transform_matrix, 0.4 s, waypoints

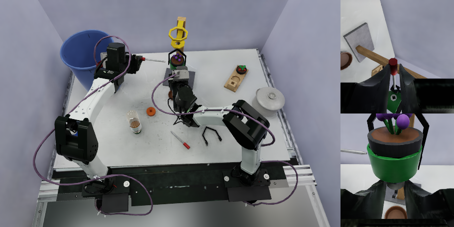R 435 -25 230, 99 1 14, 1 -100 1, 31. L 488 139 267, 85 -20 -50, 49 -10 87, 13. Camera -158 35 957, 47 -2 -88, -5 -100 0
right matrix: -0.142 0.006 0.990 0.435 0.013 -1.000 0.008 -0.025 0.990 0.014 0.142 0.230; gripper: 0.031
left matrix: 0.220 0.487 0.845 0.488 0.975 -0.103 -0.195 0.139 -0.008 0.867 -0.498 0.267; gripper: 0.013

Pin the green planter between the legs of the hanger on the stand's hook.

right matrix: -0.137 0.029 0.990 0.449 0.001 -1.000 0.030 -0.025 0.991 0.005 0.136 0.225; gripper: 0.000
left gripper: 0.000
